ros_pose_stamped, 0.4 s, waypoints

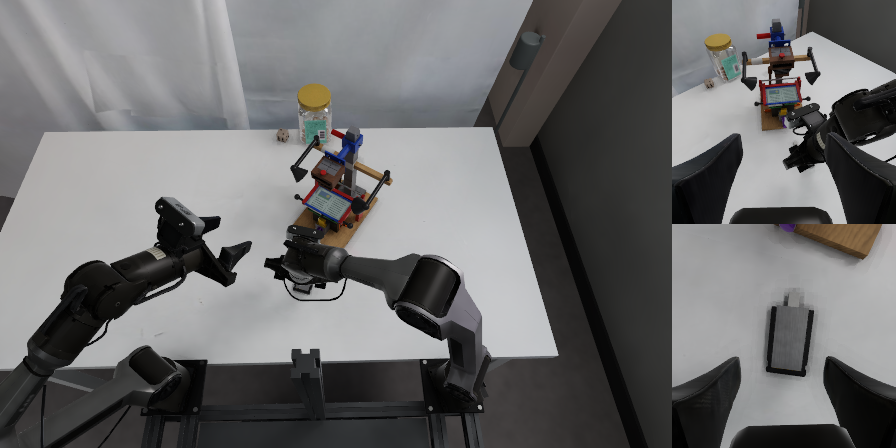R 233 30 62, 24 7 -97, -18 -98 -11, 65. L 192 139 333, 65 -54 -53, -64 -77 0, 69. Camera -142 -38 951, 50 -1 -87, -1 -100 1
right_pose: {position: {x: 0.2331, y: 0.0301, z: 0.0616}, orientation: {x: -0.987, y: 0.099, z: -0.117, w: 0.047}}
right_gripper: {position: 0.0652}
left_pose: {position: {x: 0.1921, y: 0.1386, z: 0.3330}, orientation: {x: 0.824, y: -0.296, z: 0.454, w: 0.165}}
left_gripper: {position: 0.0695}

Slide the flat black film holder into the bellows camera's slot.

right_pose: {position: {x: 0.2263, y: 0.0320, z: 0.0609}, orientation: {x: -0.983, y: 0.142, z: -0.118, w: -0.010}}
right_gripper: {position: 0.0664}
left_pose: {position: {x: 0.1917, y: 0.1412, z: 0.3358}, orientation: {x: 0.824, y: -0.296, z: 0.456, w: 0.161}}
left_gripper: {position: 0.0697}
